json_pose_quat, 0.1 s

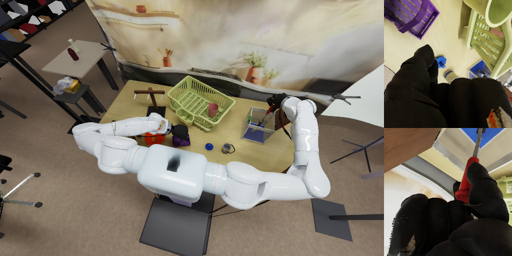R 545 -419 307, 2 32 -95, -100 2 -2, 15, tips 19 -127 204, 12 -160 187, -4 -126 111, 10 -126 101, 20 -115 89. L 299 77 156, -1 1 -100, 26 -97 -1, 0, tips 25 150 187, 22 151 174, -1 135 104, 16 126 89, 28 121 85. Camera -138 -92 1042, 50 12 -86, 24 -97 0
{"right": {"position": [0.545, -0.419, 0.307], "rotation": [0.120, -0.692, 0.704, 0.106], "gripper": 0.015, "thumb": [0.019, -0.127, 0.204], "index": [0.012, -0.160, 0.187], "middle": [-0.004, -0.126, 0.111], "ring": [0.010, -0.126, 0.101], "little": [0.020, -0.115, 0.089]}, "left": {"position": [0.299, 0.077, 0.156], "rotation": [0.007, -0.991, -0.131, 0.004], "gripper": 0.000, "thumb": [0.025, 0.150, 0.187], "index": [0.022, 0.151, 0.174], "middle": [-0.001, 0.135, 0.104], "ring": [0.016, 0.126, 0.089], "little": [0.028, 0.121, 0.085]}}

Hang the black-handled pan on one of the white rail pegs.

{"right": {"rotation": [0.119, -0.693, 0.703, 0.107], "gripper": 0.000, "thumb": [0.019, -0.128, 0.204]}, "left": {"position": [0.315, 0.053, 0.143], "rotation": [0.003, -0.998, -0.060, -0.001]}}
